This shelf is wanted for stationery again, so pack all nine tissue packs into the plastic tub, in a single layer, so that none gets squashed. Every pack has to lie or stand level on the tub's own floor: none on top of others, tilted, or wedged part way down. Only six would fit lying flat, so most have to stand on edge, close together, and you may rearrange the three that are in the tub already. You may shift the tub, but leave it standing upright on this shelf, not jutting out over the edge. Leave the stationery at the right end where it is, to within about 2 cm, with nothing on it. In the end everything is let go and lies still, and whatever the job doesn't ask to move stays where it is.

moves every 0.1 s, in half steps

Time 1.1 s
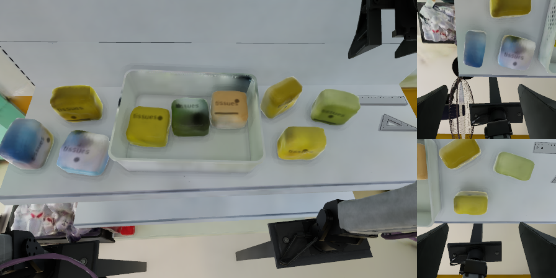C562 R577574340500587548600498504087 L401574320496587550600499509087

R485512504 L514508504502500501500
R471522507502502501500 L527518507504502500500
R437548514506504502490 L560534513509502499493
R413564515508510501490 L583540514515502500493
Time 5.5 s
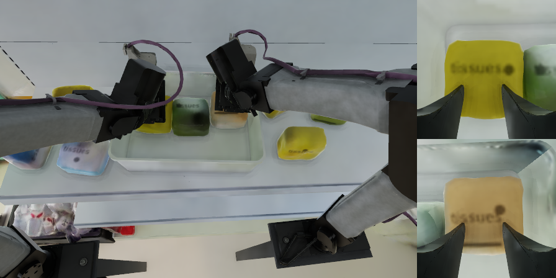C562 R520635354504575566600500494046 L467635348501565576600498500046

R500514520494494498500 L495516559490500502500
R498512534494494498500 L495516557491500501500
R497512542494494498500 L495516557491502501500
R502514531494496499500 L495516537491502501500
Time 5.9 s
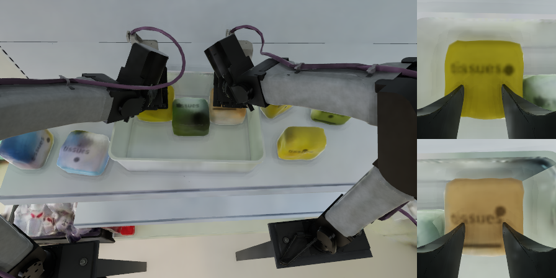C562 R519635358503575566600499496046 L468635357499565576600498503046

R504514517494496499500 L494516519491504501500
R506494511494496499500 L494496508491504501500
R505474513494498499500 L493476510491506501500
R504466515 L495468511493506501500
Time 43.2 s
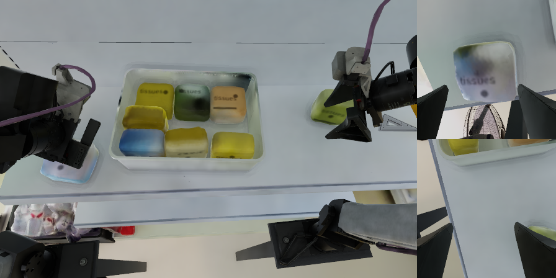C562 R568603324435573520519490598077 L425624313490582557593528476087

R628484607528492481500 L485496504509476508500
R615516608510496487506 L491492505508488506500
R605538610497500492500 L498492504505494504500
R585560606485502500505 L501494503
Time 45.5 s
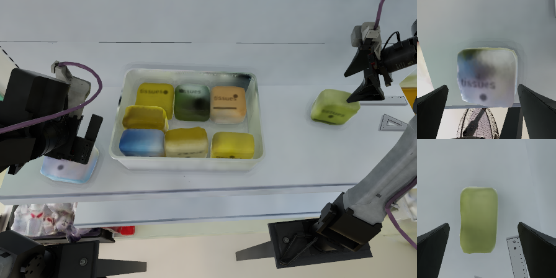C562 R594621358438577515521498598085 L426624314484578561594531485087

R499542478500508500500 L506556476496490500500
R500540480500506500500 L498562480495490502500
R499538482 L494568482495492502500
R499530487 L481558483493494506500
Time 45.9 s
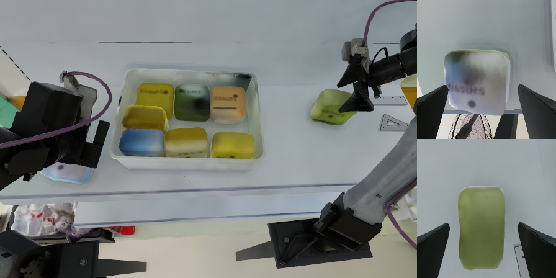C562 R594630356438577516523498597085 L428630314484577561595530487087

R497524486 L468544482492496508500
R502508490500504500496 L465532485494496504500
R503498493 L461528485494498499500
R504494495499502502488 L468540484491500490500
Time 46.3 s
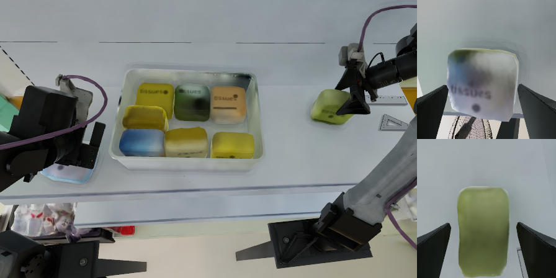C562 R594632356438577516523499597082 L424632315482577561595530490087

R504494495500502500490 L479554482490504478500
R505494498500502500485 L489574480488506482500
R507496499503502499490 L498586475488508488500
R506494501503502499483 L492566473484508480490
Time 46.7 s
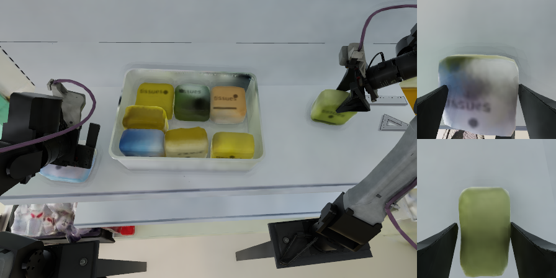C562 R594632355438577515523500597061 L421639317488578562597522491085

R507496499502502501488 L480540470481508468490
R504496500502502501481 L483528469480508455487
R504496500502500501484 L497524466478512449490
R490480498503500499487 L509526465480514446490
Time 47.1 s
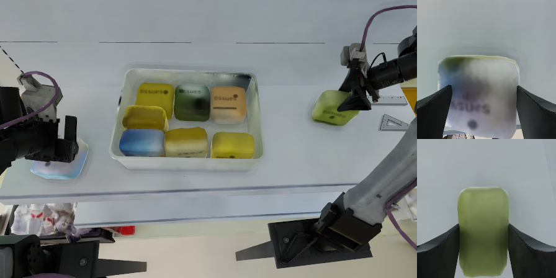C562 R595632355438577516524500597053 L415636318502579561600504492075

R477464497503498499488 L513528464479514443493
R444432489503496499488 L515530465479514441492
R416404484504494500490 L519532465478514439493
R381388477507490499490 L522532464479514437493
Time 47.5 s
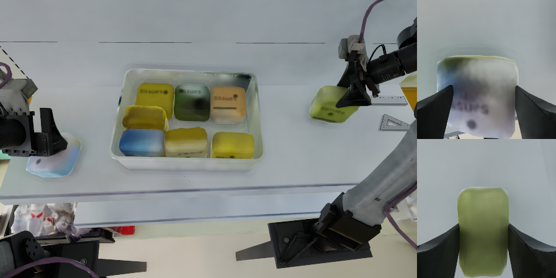C562 R587623353438577514522499598053 L411634319521578559598481490072

R365394470504490500490 L527530462480514435504
R353410463500492504490 L533532460481514433500
R347422456495492507490 L539532460482514431500
R342434452492494508490 L542532457480514430500
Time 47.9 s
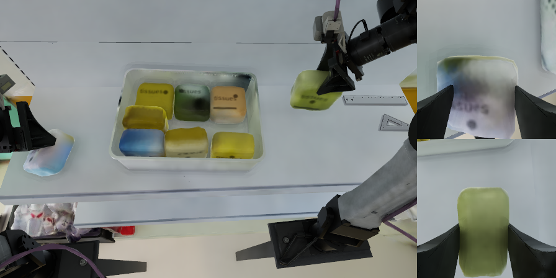C562 R565607350439578512513495599052 L407632319541572556590458488072

R341438449492496508490 L545532456481512429500
R339448449492496508490 L546534454479510428500
R342456448491498507490 L543536455480508430500
R349476446489498506490 L535540458479508437500
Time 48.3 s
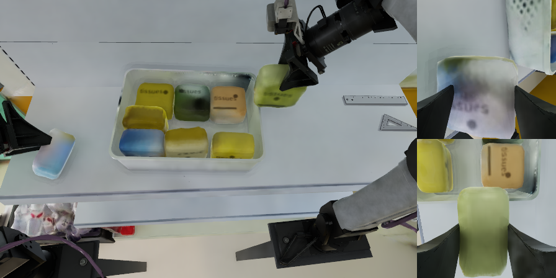C562 R538598344437577508504493600052 L410631318567554550567427489071

R359492448488500503490 L522540464483508447500
R395508455488504502490 L507522473491508470517
R428518460487506499490 L495500481499508491518
R467516471490506498490 L497484486507506518511
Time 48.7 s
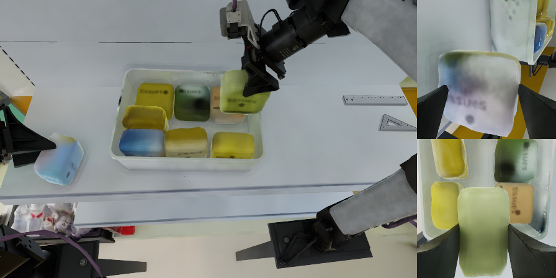C562 R520599339435576504502497600052 L412633314578545543553415494087

R489508480494506498490 L499474493512498533500
R496504485 L511456489517492551500
R497500488 L528448475511488557500
R495498487 L537450470505486559500
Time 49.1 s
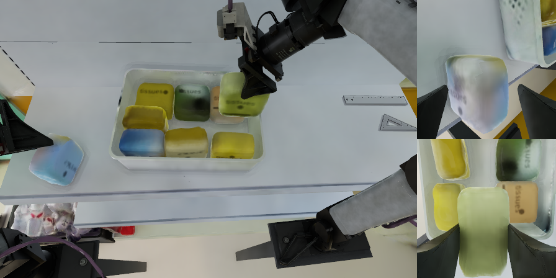C562 R520600338436577504505499600052 L411624315559561554578441481087

R495498487 L534458467503482560500
R496498489 L528468466502480562500
R498500495 L520474467503478564500
L510488472502478562500
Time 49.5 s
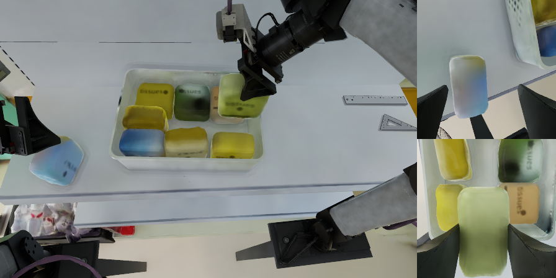C562 R519599337436577504504498600052 L418613312532570563595476478087

L498500475503476558500
L485532478498476540500
L477554482494478524500
L478556484489482511500
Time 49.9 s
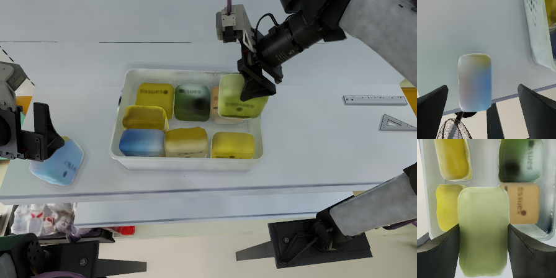C562 R519599337436577504504498600052 L418613311513572568599498483087

L489544485489490504500
L496528489493494501500
L500526489494496499500
L503526488494498499500
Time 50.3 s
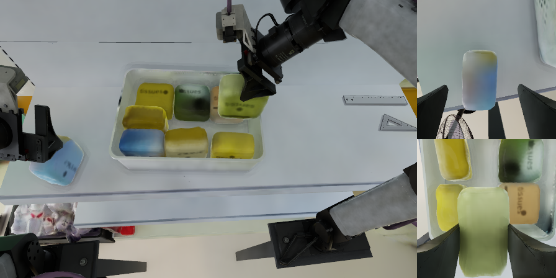C562 R519599337436577504504498600052 L417615311510573567599499486087

L505526489494498498500
L504520491
L502510496
hold
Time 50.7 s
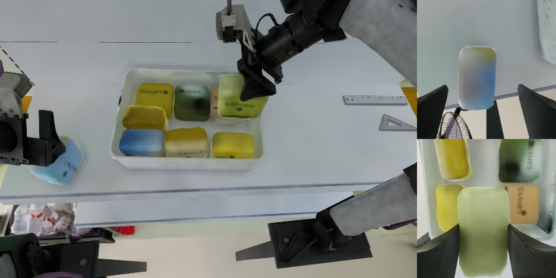C562 R519599337436577504504498600052 L417617310510575566599498487087

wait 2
R496506498497498501490
R493510497
R487518494497496501490 L493510501
R483524493496496500490 L486520503
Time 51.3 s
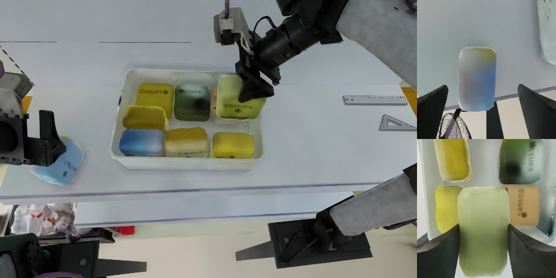C562 R518601337436577503503498600052 L417618310509574566599498488087

R485524494493496501490 L484540502
R487522494493498501490 L484552502497502501500
R491514496493498501490 L492560499496504500500
R493508497493498501490 L498560495496506500500
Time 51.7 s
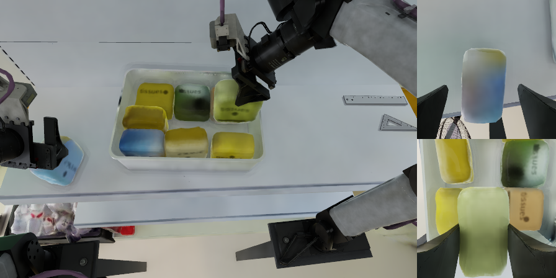C562 R517603336436577503502498600052 L415626311508573567599500489087

R494506498493500501490 L501552494496504500500
R494506498493500501490 L499542493496504498500
R494508498493500501490 L499518497499502502495
R494508498493500501490 L499504502504502506495
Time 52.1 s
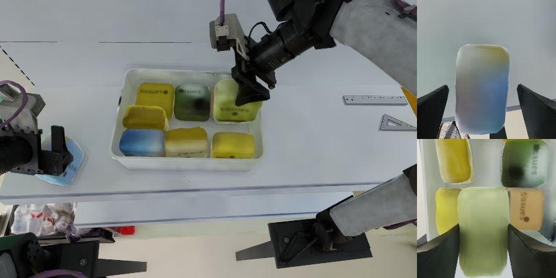C562 R517603336436577502502498600052 L415631310508574567599500488084

R494508498493500501490 L498498504505502504487
R496508498 L496500498500502504490
R497522497 L496500498501502503486
R500534496 L496500498501502503491
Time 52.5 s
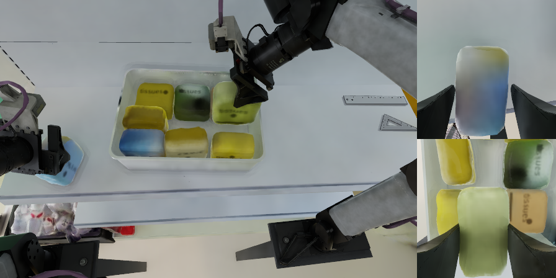C562 R516605336435576500502501600052 L415631311508573568599501488067

R501544492 L496500498499502502483
R503542488 L498500499499502502487
R504538486 L497500501499502502481
R504534485 L497500501499500502485
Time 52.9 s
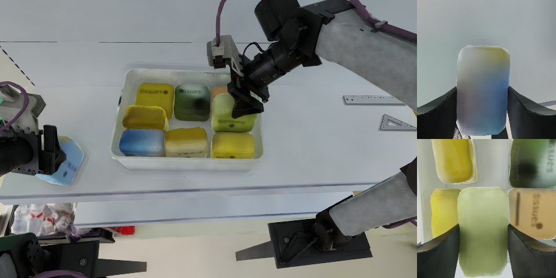C562 R516615335436577499502503600052 L415631311508573568599501487053

R515540491 L503482503499502502488
R522548499 L510462507499504502488
R524556499 L529422519500518500488
R522560499 L546384539504530500490
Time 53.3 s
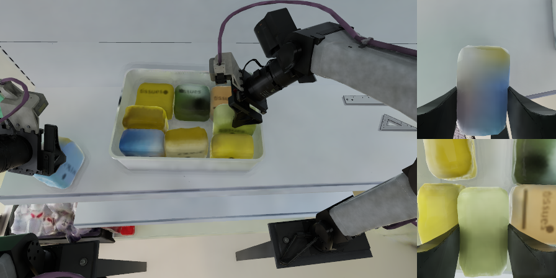C562 R518624334436577500502502600052 L417627309510576564598501483053

R519562495 L566356563511544500490
R516564494 L587354570512556498490
R515552496 L605366569509562495490
R512540497 L613374570507566494490
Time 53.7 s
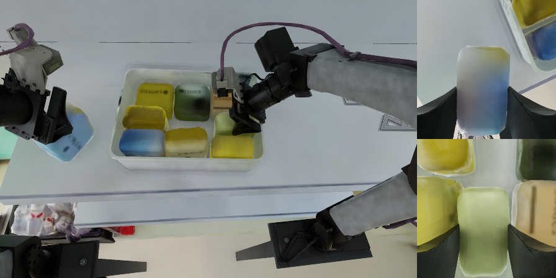C562 R519631333435576501502501600052 L430607319527577558590502456053

R502518496499496497490 L624384571508568492490
R493504497500494496490 L631392571508568492490
R494504498500494496514 L639404566508568492490
R497504501502496496512 L644412566506568492490
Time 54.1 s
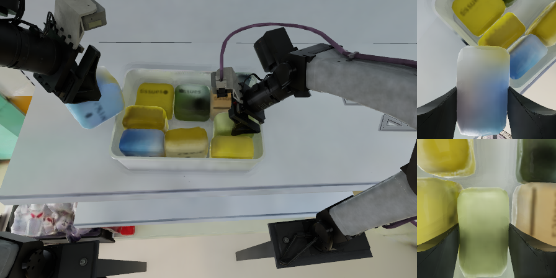C562 R518631333434575500501501600059 L450593331545577544569501428053

R498494504505496498509 L651428560505570493490
R498484506508498501500 L656442558506570492490
R497460507517498505500 L658472543506570492490
R497436507525498508500 L657496530504570491490
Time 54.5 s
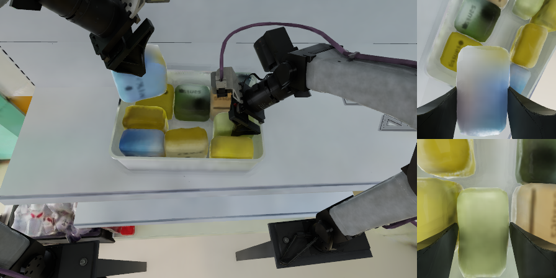C562 R518630334434575501501499600063 L473588340557578525540500408053

R510420491527502509500 L639530505501568492490
R524422475525508508500 L623552492502564490490
R553438442514518504506 L588548481502552490490
R578454418502528501506 L564534482505540489490
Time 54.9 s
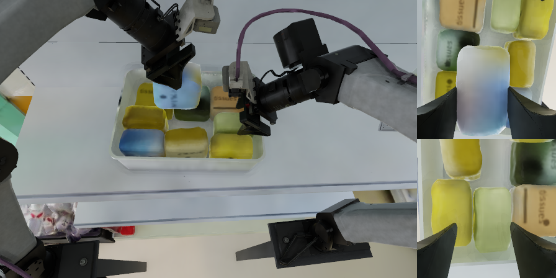C562 R522617326430570511504488599067 L489597340562578506511499401053

R603456416496538498508 L539514486502526490490
R619456425496544498505 L523510486499516493490
R629452453496544498507 L517504490496510494490
R633450474498540499505 L515506489494506493490
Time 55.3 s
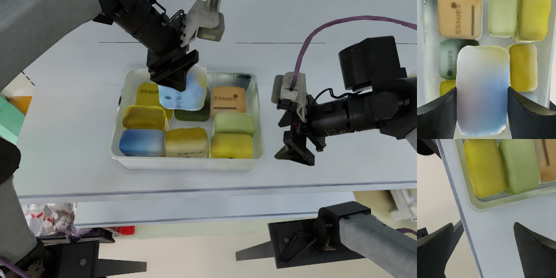C562 R542610311435573522530498595076 L491598339563577504504502400053

R630442521504534500507 L515504489494506493490
R629432560515526500505 L515506489493506495490
R620446591518520499507 L515504491495504496490
R613462603516516498500 L511502496
